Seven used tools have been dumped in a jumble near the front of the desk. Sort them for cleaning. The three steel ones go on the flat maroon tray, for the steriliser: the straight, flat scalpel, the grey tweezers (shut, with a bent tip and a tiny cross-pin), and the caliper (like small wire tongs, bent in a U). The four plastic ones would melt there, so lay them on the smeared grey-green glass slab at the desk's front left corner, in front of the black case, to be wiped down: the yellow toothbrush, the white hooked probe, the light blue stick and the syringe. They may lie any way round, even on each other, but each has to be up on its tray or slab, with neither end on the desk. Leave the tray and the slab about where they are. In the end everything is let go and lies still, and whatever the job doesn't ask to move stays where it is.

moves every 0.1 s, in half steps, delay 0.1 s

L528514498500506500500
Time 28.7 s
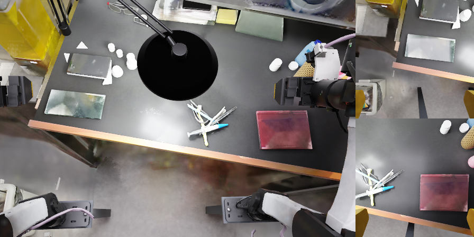C569 R583639324498587550600501504094 L406641320499588547600499503094

L554526497498512502500
L556522496502512502500
L557514492506512503500
L561514491507514505500
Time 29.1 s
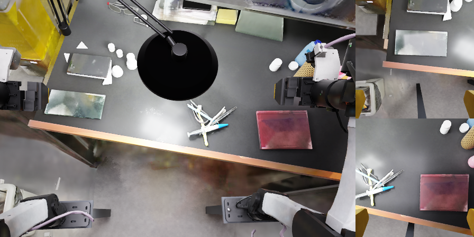C569 R583639324498587550600501504094 L414647320503590544600499494094

L561516489505514505500
L561518489507516505487
L561520488507516505487
L557518486506516503493
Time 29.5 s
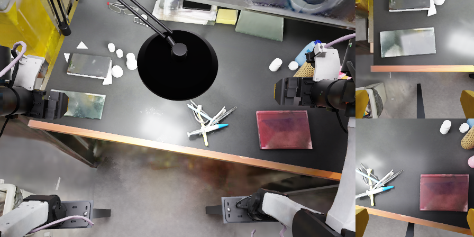C569 R583639324498587550600501504094 L426652319507590543598501482085

L558518484506516503494
L562520481508516503495
L558518482508514503500
L556518480508512503495
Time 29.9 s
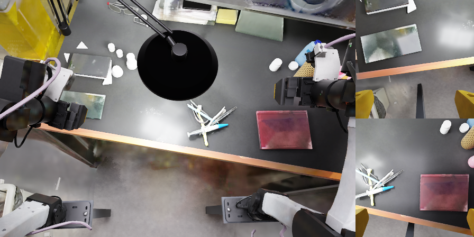C569 R583639324498587550600501504094 L438658316511590542595503469077

L560520480508512503495
L556518480508512501500
L556518482508512501495
L558518482510512501495
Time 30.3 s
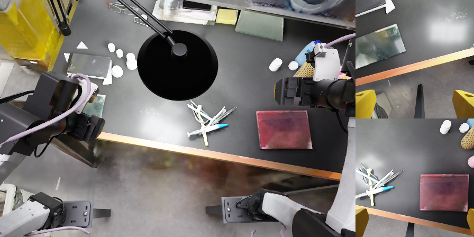C569 R583639324498587550600501504094 L449663312515590542591505458072

L554516482508512499500
L556520482508510499494
L562522483508512499494
L558522484506512501500
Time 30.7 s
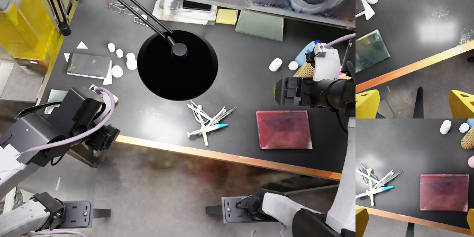C569 R583639324498587550600501504094 L460668308519589542585506448064

L559528486505512503495
L563530487505514503495
L559528488504512501500
L561530489505514503495
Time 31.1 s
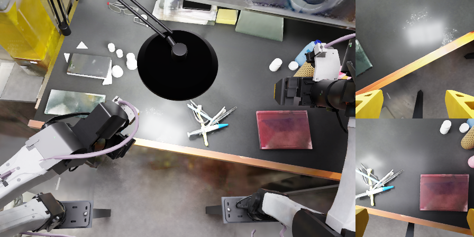C569 R583639324498587550600501504094 L472674304523588541578508438059

L565530491505516503495
L562530493505514503500
L562532495503516504495
L566532499505516503495
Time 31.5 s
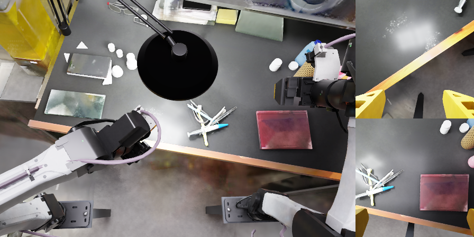C569 R583639324498587550600501504094 L482679302526588539572509431053

L564530499505518505500
L569524505505520505494
L578518511506522503495
L581506517508520501500
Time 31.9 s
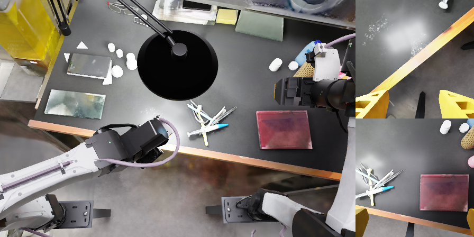C569 R583639324498587550600501504094 L493688301525590535564512424045

L584504521508522499500
L588504526508524499500
L584504525506524499500
L586506526504526501483
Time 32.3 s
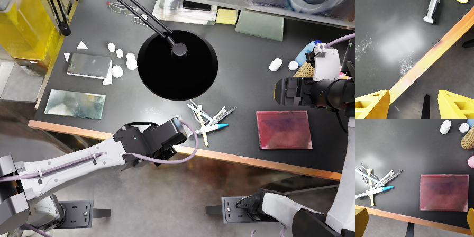C569 R583639324498587550600501504094 L503694304524591533555515418045

L591506532504526501483
L585504533504526499492
L582508535502526502500
L578506538502524502500
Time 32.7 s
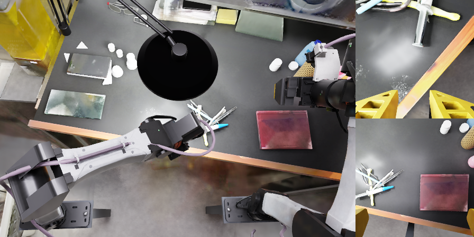C569 R583639324498587550600501504094 L514698309524592531545517413029

L574504538502522502500
L552500527502516500500
L541504523500512500500
L535506521500510500500
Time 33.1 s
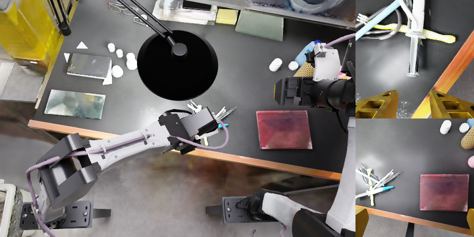C569 R583639324498587550600501504094 L522701312524593528538518409029

L534510524500508500500
L527510520500508502500
L523504521
L523500521500504498500
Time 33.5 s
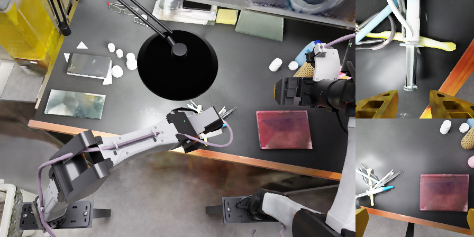C569 R583639324498587550600501504094 L525705313522594527533518408029

L523498521500504498500
L523500521
L521502519500504498500
L517498518
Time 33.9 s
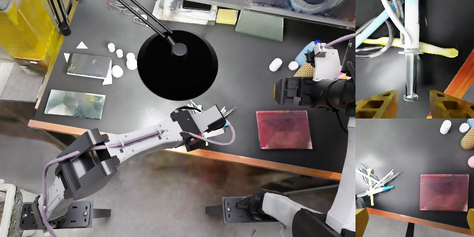C569 R583639324498587550600501504094 L527707314520595525531518407029

L514492516
L514488516
L514488516
L514488514
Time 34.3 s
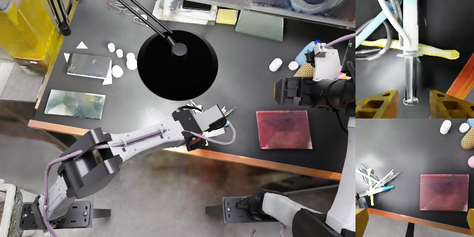C569 R583639324498587550600501504094 L527708315520595525530518406029

L512490514
L510492511
L505496507
hold
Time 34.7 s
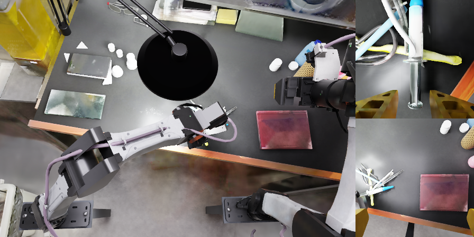C569 R583639324498587550600501504094 L529707316522594525531518407029

hold
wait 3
L500508502
L500516502498498502500
L498524502
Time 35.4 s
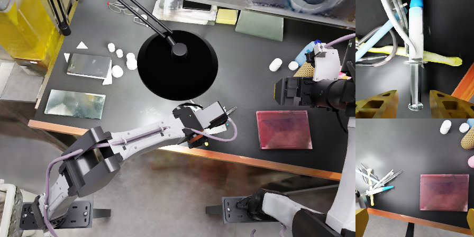C569 R583639324498587550600501504094 L529707316522594525530518406029

L498528502499498504500
L499526504499498504500
L501526504498496502500
L501526506498496502500
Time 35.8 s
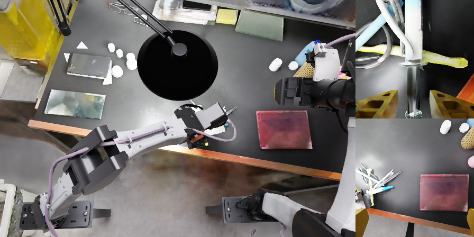C569 R583639324498587550600501504094 L528712316519595524530517406029

L501524506
L503516506
L503510504
L502506502
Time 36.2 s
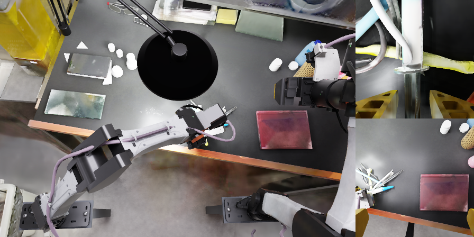C569 R583639324498587550600501504094 L528715317518596523530517406029

L500504500
L500506500500498500479
L500504500500498500479
L500504500500498500491
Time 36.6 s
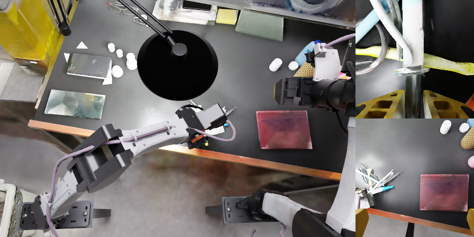C569 R583639324498587550600501504094 L528715317518596523530517406014

L500504500500498500495
L500504500500498500495
L500504500500498500495
L499500492
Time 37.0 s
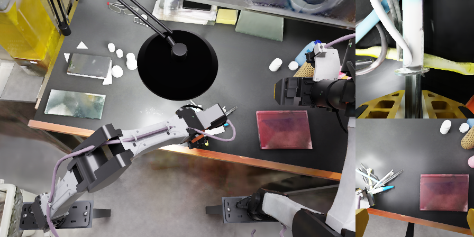C569 R583639324498587550600501504094 L529715317518596523531517406014

L501498482
L502492473500500500490
L504486467502500498490
L502472469503500495490
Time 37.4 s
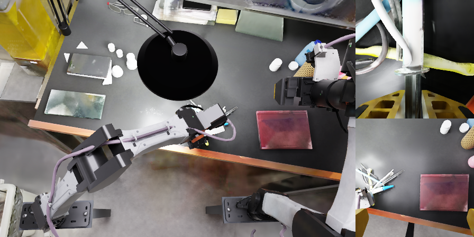C569 R583639324498587550600501504094 L529715317519595524533517407014

L500458472503502495490
L495426477505502493490
L495396480505504491490
L498400484507502491490
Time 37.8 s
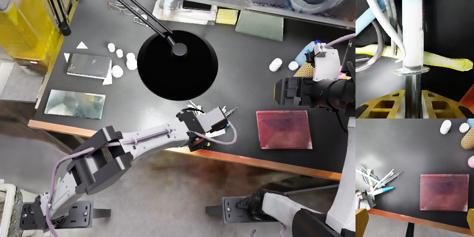C569 R583639324498587550600501504094 L528713315518596524534517407014

L507418489507504489490
L509442491507504491490
L507452489505504493490
L507452489505504493490
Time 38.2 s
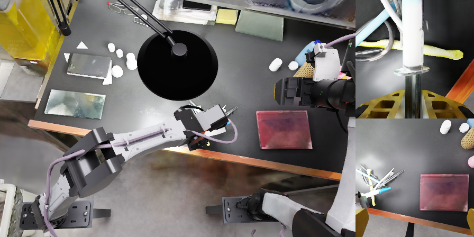C569 R583639324498587550600501504094 L528708315519595525534517407014

L507452489505504493490
L505456491505502493490
L503468495
L498488498
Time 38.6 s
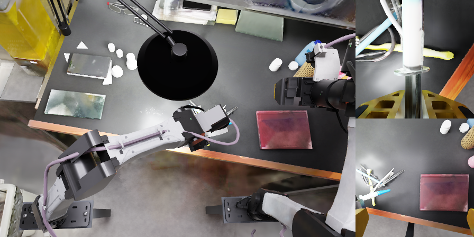C569 R583639324498587550600501504094 L530702314524593526533518407014

L494506501
L496508501
L496508501
L496508501
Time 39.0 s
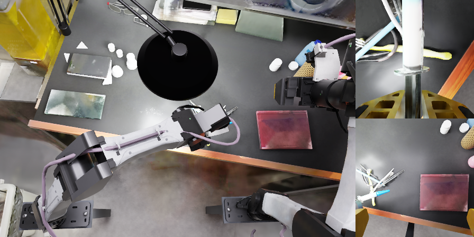C569 R583639324498587550600501504094 L529701314524593527533518407014

L498508500
L498508500
L498508498
L498508498
L498508498
L498508498
L468508500501504496490
L440506502505506491490
L436494501505508489490
L435470513509508481490
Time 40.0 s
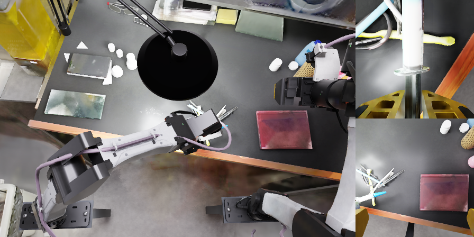C569 R583639324498587550600501504094 L521706312524593528532519407014

L431466516511512476490
L429476510509512481490
L427484510508516487490
L427488512508518487490
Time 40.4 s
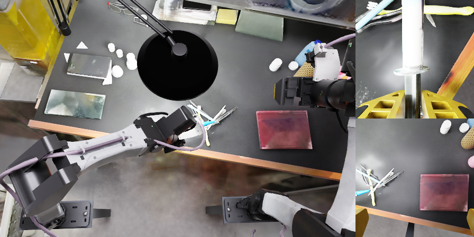C569 R583639324498587550600501504094 L509703314534588533532522408014

L431488512507518489490
L431486516507518493490
L432486518505518493490
L438486517505518495490
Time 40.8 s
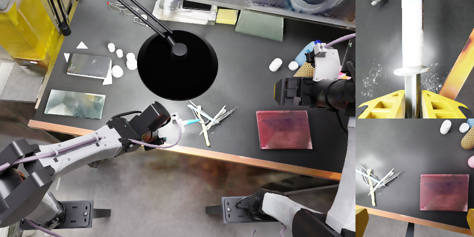C569 R583639324498587550600501504094 L496704317538586534529523407014

L436486519503518495490
L436486521504520497490
L438488521504520497490
L436490519502520500490
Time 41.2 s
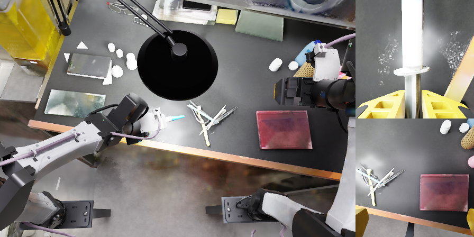C569 R583639324498587550600501504094 L485703321538586533526525407014

L434492519500522500490
L438492519500520500490
L438492521498522500490
L437490523498522500490
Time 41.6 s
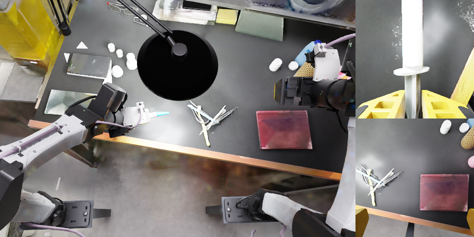C569 R583639324498587550600501504094 L472704324537588530521524405014

L443486528500522500490
L449480539502522498490
L448478548502522498490
L450484547499522496490
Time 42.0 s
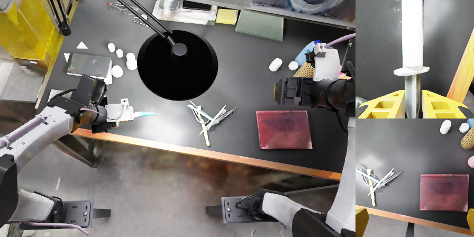C569 R583639324498587550600501504094 L459704327534591524516519403014

L448492546497522496490
L444492548495522497490
L448490550497520496490
L445490552499520496490
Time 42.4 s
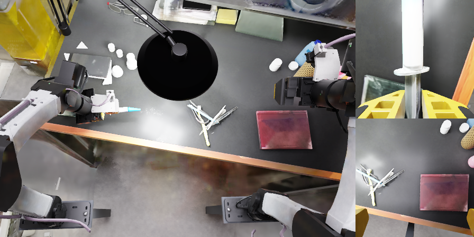C569 R583639324498587550600501504094 L446704333532593515510513401014

L440492551499520494490
L442494550499520494490
L440496549499520492490
L438496551499520492490
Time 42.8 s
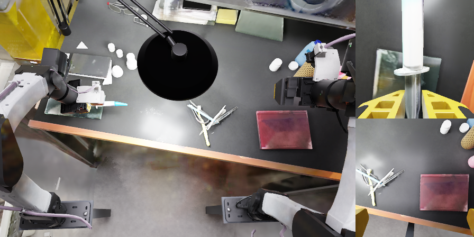C569 R583639324498587550600501504094 L435704338532594508504508400014

L440498549501518492490
L438502549503518492490
L436504547503518492490
L438504547503516492490
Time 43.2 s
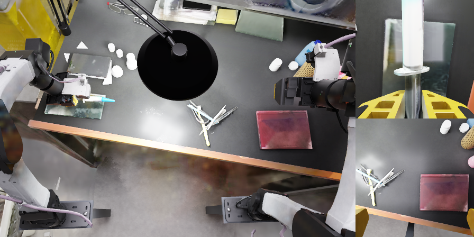C569 R583639324498587550600501504094 L424704343532595503499504400014

L445516542503514492490
L457526536501512492490
L464530529499508490490
L469528523499506492490
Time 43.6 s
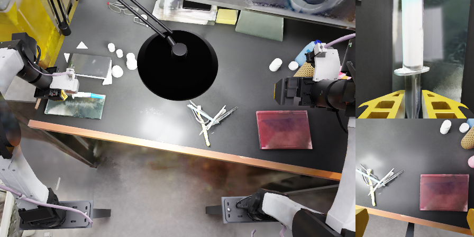C569 R583639324498587550600501504094 L415708348533594499494501400014

L475522522501506492490
L482514519503504492490
L490514516501504494490
L494516513501502494490
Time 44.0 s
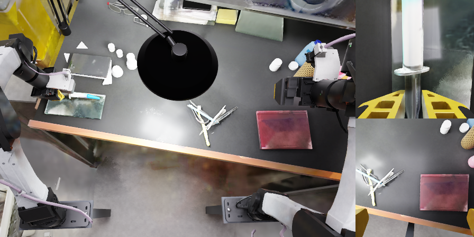C569 R583639324498587550600501504094 L412711349534594497493500400014

L496518513501502494490
L498520512499500494490
L496520513501500494490
L496518515501500494490
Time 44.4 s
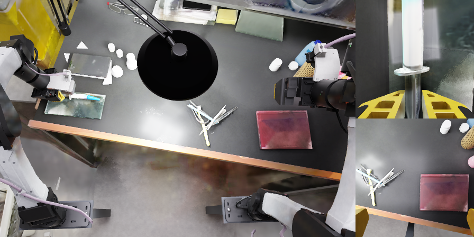C569 R583639324498587550600501504094 L412713349534594495492498400014

L496514515501500494490
L496514515501500494490
L496512517503500494490
L496508517503500494490
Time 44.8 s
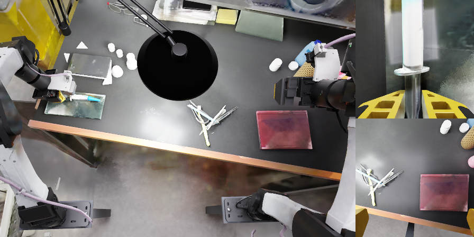C569 R583639324498587550600501504094 L412714349535594494492497400014

L496506517505500495490
L496506517505500495490
L496506515503500494514
L498504512503500494510
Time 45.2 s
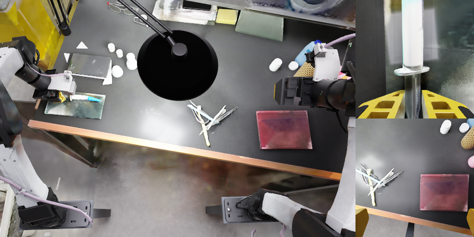C569 R583639324498587550600501504094 L412715349535594494492497400015

L499504508503500495507
L503500504
hold
hold
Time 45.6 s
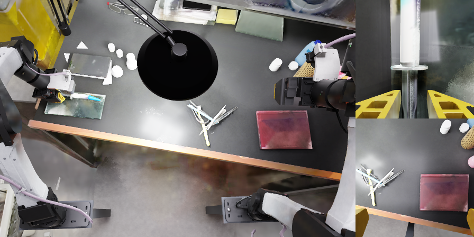C569 R583639324498587550600501504094 L411715350537593495492498400024

hold
hold
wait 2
R493528509496510501500 L500488500502500500500
R486556516494520503500 L500476500506500501500
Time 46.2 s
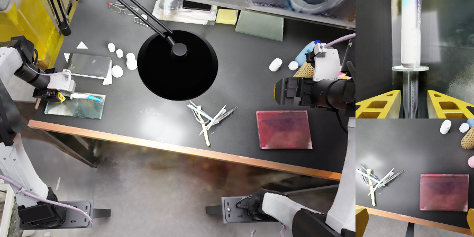C569 R582640324497587549600501504094 L411715350537593496492499400024

R486562516492526503500 L500470500508500501500
R491562511492536503500 L500452500510500501500
R492560515494544503500 L500434498510500501500
R495552511494542503500 L498432500512500502500
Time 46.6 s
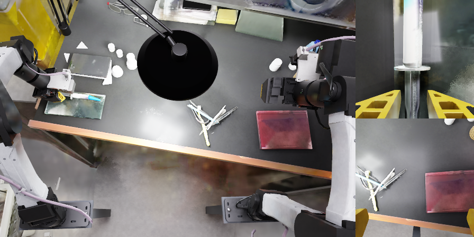C569 R578653328501590544600503493094 L411713351537593497492501400024

R496556513494544503472 L498418498510500503500
R495566521492546503472 L498406500510500503500
R493572519491544505488 L497400505512500502500
R493576519491544505490 L495418511515500504500
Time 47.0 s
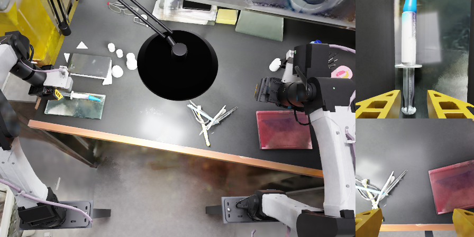C569 R576663331506592539597504476067 L412705350537593498492501400024

R493574521493546505490 L495442509512498502500
R493568519495544505495 L497462505508498501500
R493574519493544505490 L498466500506498501500
R491574519495546505490 L498466500506500501500
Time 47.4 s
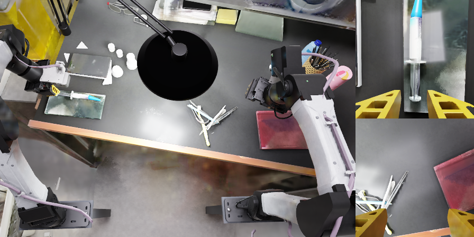C569 R573674334509594534592505460055 L411702351537593500492504400024

R491572519495542505495 L498468500506500501500
R490574517495544505475 L499470504508500503500
R489574520495544507475 L499476504506500501500
R490570517495542505489 L498486502
